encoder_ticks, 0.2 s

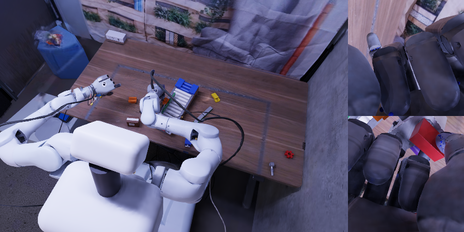R joints 1 -13 -92 -102 -52 -70 48, 533 137 116, 14 -2 -99, -99 3 -14, 11, tips -45 -154 235, -43 -172 236, -19 -135 143, 4 -133 146, 21 -137 140. L joints 91 67 -15 -106 72 -13 21, 498 371 138, 64 28 -72, 74 -48 47, 50, tips -86 136 217, -86 199 218, -35 142 113, -14 142 110, 7 145 107. Camera -170 -242 1221, 48 18 -86, 34 -94 0
2059,1904,1000,883,1460,1250,2598,11,-45,-154,235,-43,-172,236,-19,-135,143,4,-133,146,21,-137,140,3078,2811,1876,846,2862,1896,2287,50,-86,136,217,-86,199,218,-35,142,113,-14,142,110,7,145,107

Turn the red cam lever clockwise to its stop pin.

2057,1902,1000,881,1458,1250,2598,25,-48,-148,238,-45,-176,238,-19,-135,144,4,-133,146,21,-137,140,3078,2811,1876,846,2862,1896,2287,50,-86,136,217,-87,199,218,-35,142,114,-14,142,110,7,145,107
